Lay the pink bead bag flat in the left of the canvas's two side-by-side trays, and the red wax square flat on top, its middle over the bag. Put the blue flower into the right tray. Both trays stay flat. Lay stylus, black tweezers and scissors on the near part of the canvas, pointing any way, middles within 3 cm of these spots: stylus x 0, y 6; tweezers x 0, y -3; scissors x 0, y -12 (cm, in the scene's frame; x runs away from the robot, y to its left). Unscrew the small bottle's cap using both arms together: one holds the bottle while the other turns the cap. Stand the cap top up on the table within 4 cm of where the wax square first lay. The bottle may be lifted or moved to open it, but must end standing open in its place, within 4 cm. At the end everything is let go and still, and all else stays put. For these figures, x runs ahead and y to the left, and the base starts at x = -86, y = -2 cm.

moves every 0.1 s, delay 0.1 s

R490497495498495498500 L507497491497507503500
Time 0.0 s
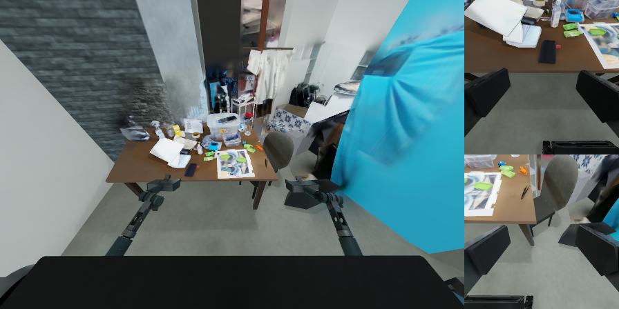C545 R604689375500566575600498502080e610645235 L402688377503565576600498498080e391645237 E500545

R479493491496490496500 L515491483495514506500
R464489483494484492495 L522485472492524512489
R452486477491478490495 L529483462488532515489
R446483475490475490494 L531481459488534516490
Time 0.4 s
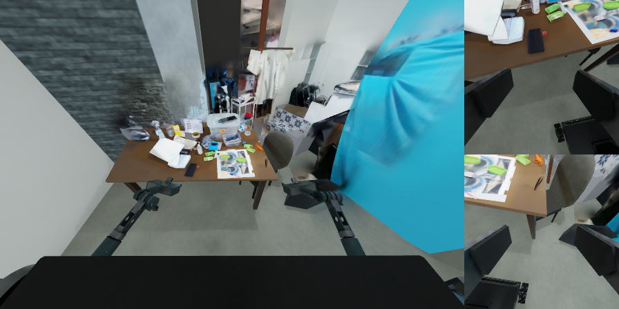C545 R590687366491575565596489526076e613644237 L412685363515578561592511462070e377642240 E500545

R445481475491474489495 L531480460488534516492
R443482474490474488494 L532480460488534515490
R444481474490474488495 L532479460488534515491
R443480475491474489494 L532480460488534516490
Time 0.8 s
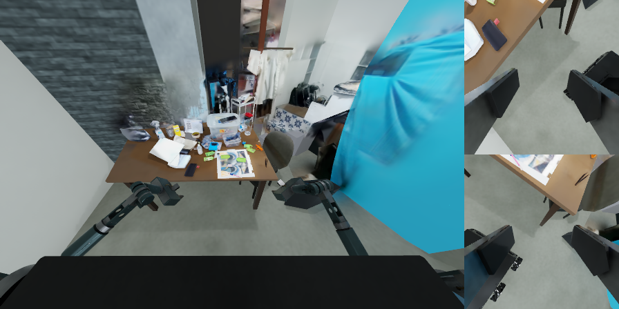C545 R567681353484588545575482563069e615642248 L425679343519593532556516419056e363634254 E500545

R444481474490474489494 L533479461488535515492
R443481474490473490493e480488548 L532479462488534514490
R442480475490473490495e474485549 L532480464489533514492
R443481474490474489494 L525485474492524510495
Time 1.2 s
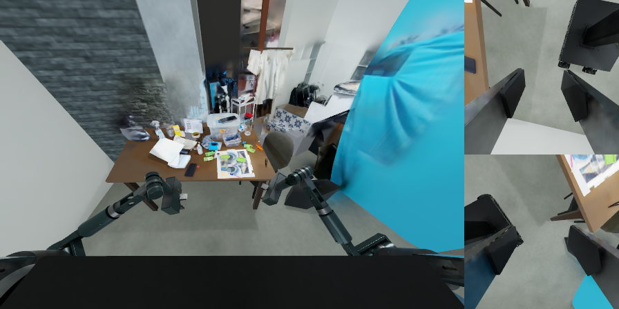C545 R544674340485596522541486590060e606638266 L437672324504600504504504400042e367630273 E500545

R442480474491474489495 L519488485496516506500
R446481475491475490494 L511493494498508503500e519505505
R448482476491476491495 L506495501e514509495
R462487484494483494500 L504497500
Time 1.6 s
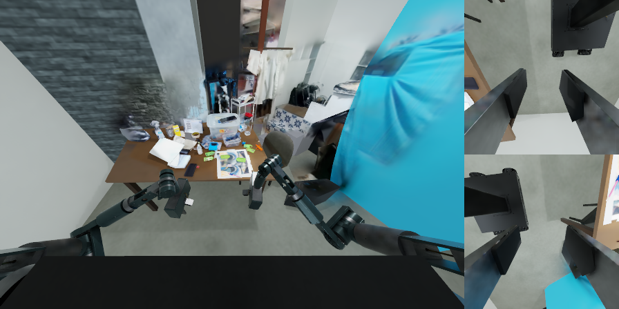C545 R521668328497600502504498600052e590631281 L441670320498600499491499400039e375629280 E500545

R475490491497490496500 L503497501
R489495496499495498500 L503497502
R496497500 L502497501e504504496
R498498500 L501498501e504504496
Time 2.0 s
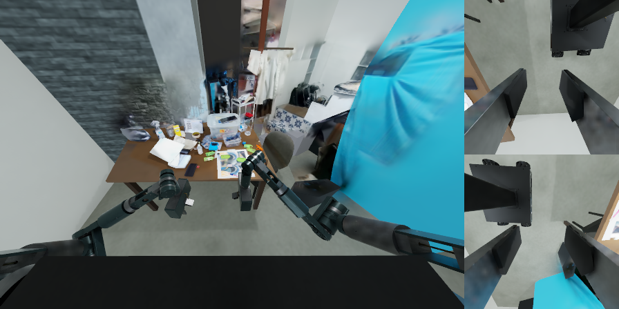C545 R515666325500600499495501600052e581627285 L441669320499600500490500400039e376631279 E500545

R498498500 L502499500
R499498501
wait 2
R499506500e499506501 L500507500e500508498
R499513500e499513501 L500514500e499514499
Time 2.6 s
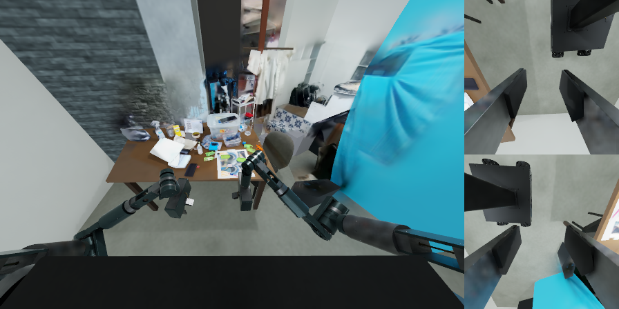C545 R515666326500600499495501600052e581628285 L442670320499600500490500400039e377633278 E500545

R500518500e499517500 L500518500e499518499
R500518500e499518500 L500518500e500519499
R500518500e499518501 L500517500e499518499
R500518500e500517501 L500517500e499518499
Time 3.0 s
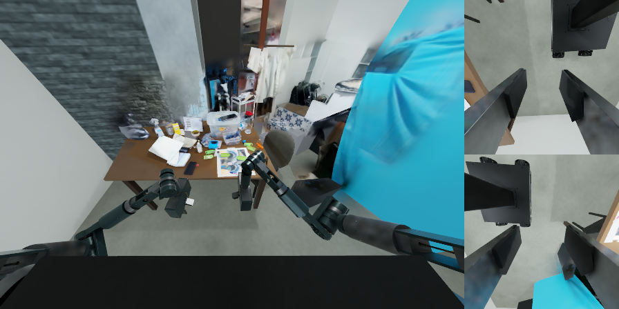C545 R513664328500600499494501600052e580625288 L440668322499600500491500400039e376630280 E500545

R500517500e500517501 L500518500e499518499
R500517500e499518500 L500518500e499518499
R500518500e499518500 L500517500e500519499
R501518500e500518501 L500517500e500519499
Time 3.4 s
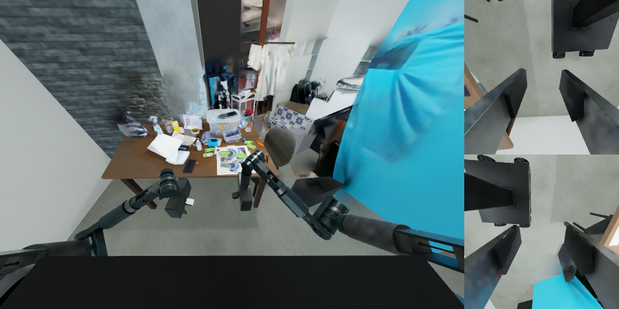C545 R518665329500600499492501600052e585626289 L445669322499600500492500400039e381631279 E500545

R501518500e500517501 L500518500e499518499
R500518500e499517501 L500518501e499518499
R500517500e499517501 L500518500e499518499
R500517500e499518501 L500518500e499518499
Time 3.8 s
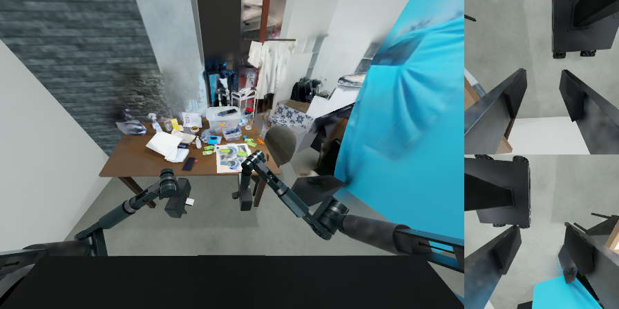C545 R512666326500600499493501600052e579627286 L439670320499600500491500400039e375632277 E500545

R500518500e499518500 L500517500e499518499
R500518500e499518500 L500517500e499518499
R500518500e499517501 L500518500e499519499
R500518500e499517501 L500518500e499519499
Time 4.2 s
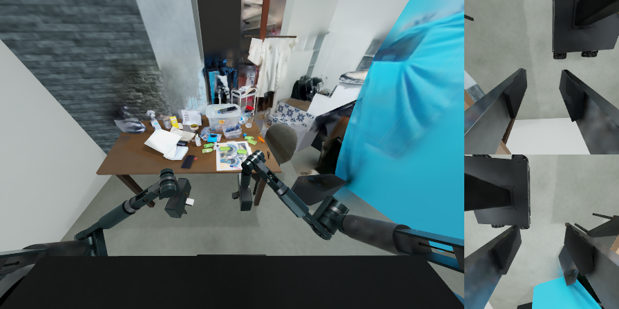C545 R515665326500600499495501600052e581626285 L442669321499600500490500401039e377631279 E500545

R500518500e499517501 L500517500e499518499
R500517500e499517501 L500517500e499518499
R500517500e499518501 L500518500e499519499
R500518501e499518500 L500518500e499519499
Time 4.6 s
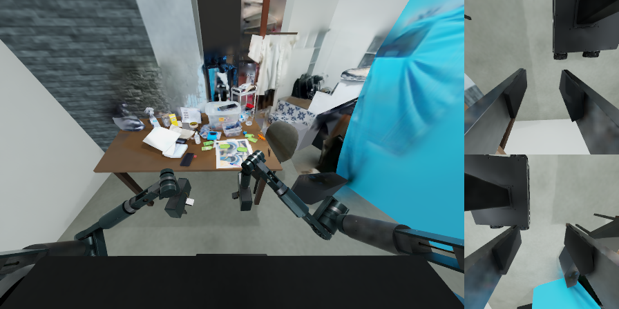C546 R515667325500600499495501600052e581628284 L442671320499600500490500401039e377633279 E500545

R500518501e499518500 L499518501e499518499
R500518500e500517500 L500518500e499518499
R500518500e500517501 L500518500e499518499
R501518500e500518501 L500517500e499518500
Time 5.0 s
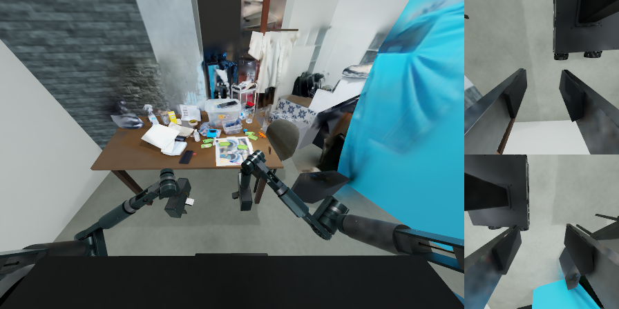C545 R514667325500600499494501600052e581627284 L441671319499600500490500400039e376632277 E500545

R501512500e499512500 L500511500e499512499
R500506500e499505500 L500506500e499506499
R500503500e499503501 L500503500e499504499
R500503500e499503501 L500503500e499504500
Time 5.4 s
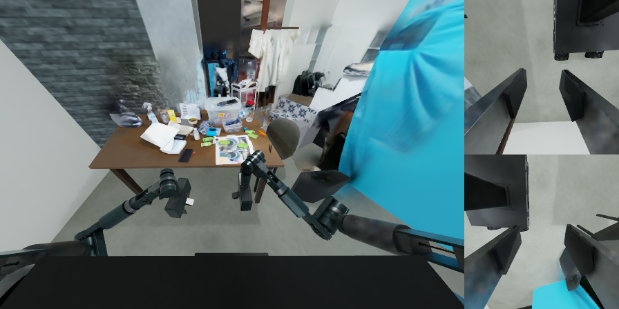C544 R516666328500600499494501600052e582627287 L443670322499600500491500400039e378632280 E500545

R500503500e499504502 L500503500e499505501
R500503500e499505502 L500503500e499506501
R500503500e499505502 L500504500e499506502
R500503500e499504501 L500505500e499505499
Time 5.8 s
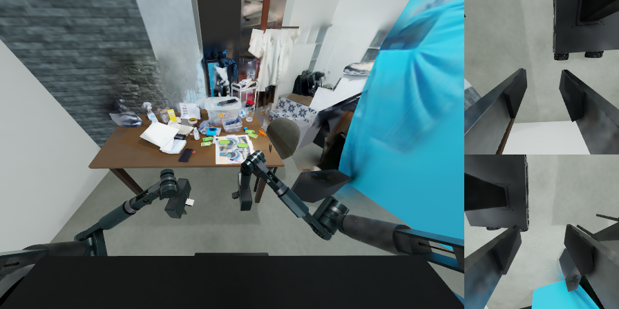C544 R516667328500600500494500600052e582627287 L443671322499600499491499400039e378632279 E500545

R500503500e499503501 L500503500e499504499
R500503500e499504501 L500503499e499504500
R500503500e499504502 L500503499e499505501
R500503500e499505502 L500503500e499506501
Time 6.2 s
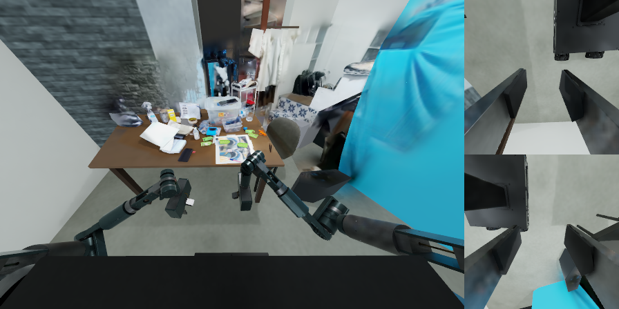C544 R516666328500600500494500600052e582627287 L443671322499600500491500400039e378632279 E500545

R500503500e499506502 L500503500e499506502
R500503500e500504501 L500503500e499504500
Re500501501 Le499502500
Re499501501 Le499502500
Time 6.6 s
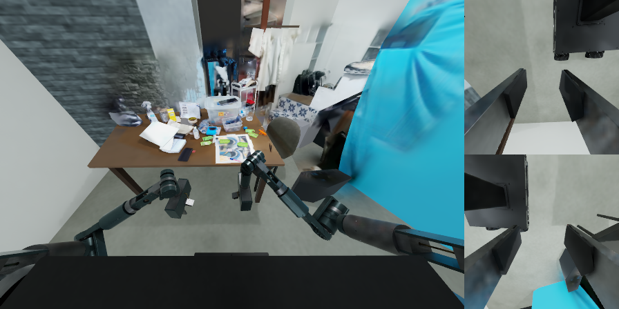C545 R513665325500600500494500600052e580625284 L440669319499600499490499400039e376631277 E500545

Re499501501 Le499502500
Re499501501 Le499502500
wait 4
B505501500
B510502500
B514503499
B517504499
B518505499
B519505499
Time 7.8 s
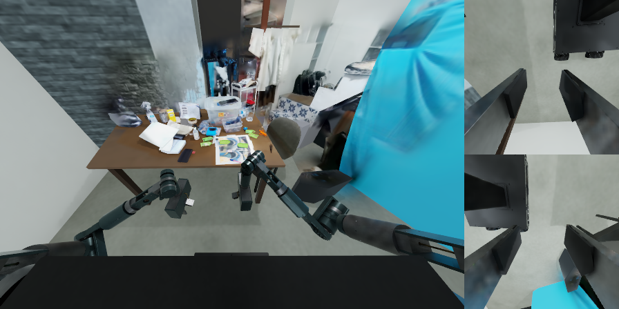C545 R514664329500600500493500600052e580625288 L441669322499600499491499400039e377631280 E500545

B519505499
B519505499
B519505499
B518505499
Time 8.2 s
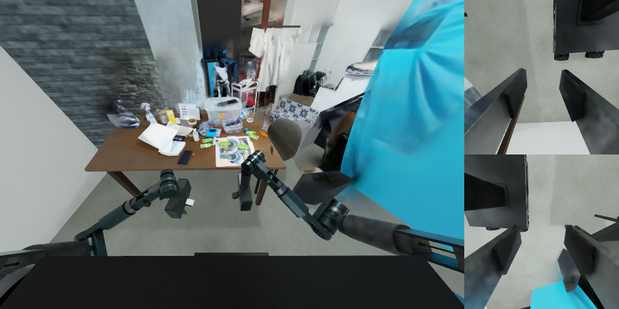C545 R515662329500600500494500600052e582623288 L442666322499600499491499400039e378628280 E500545

B518505499
B518504499
B518504499
B519504498
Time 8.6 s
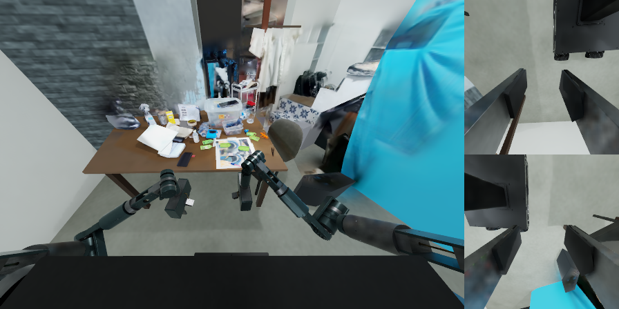C545 R515666322500600500494500600052e581627282 L442670315499600499491499400039e377632273 E500545

B519505498
B519505499
B519505499
B518505499
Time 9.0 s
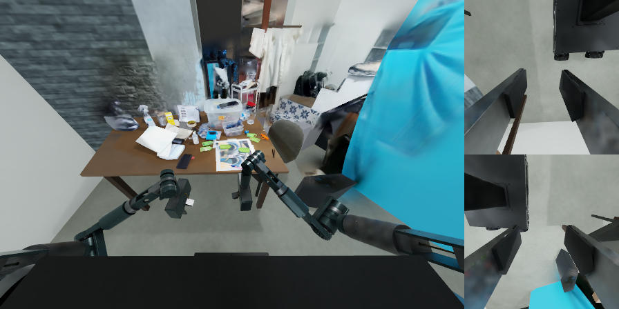C545 R516667328500600500493500600052e583628287 L443671321499600499491499400039e379633279 E500545

B518505499
B518505499
B518504499
B519504499
